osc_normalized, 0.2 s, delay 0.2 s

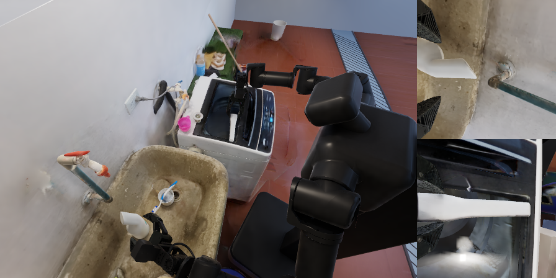R 490 -295 109, -10 33 -94, 90 43 5, 45. L 477 510 223, 91 -3 -41, 11 -94 31, 80. Camera 145 520 1018, 33 -51 -79, -83 -55 0

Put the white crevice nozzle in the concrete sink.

[-0.024, 0.110, 0.168, 0.003, 0.005, -0.052, 1.00, -0.018, -0.268, 0.013, 0.084, 0.024, -0.227, -0.69]
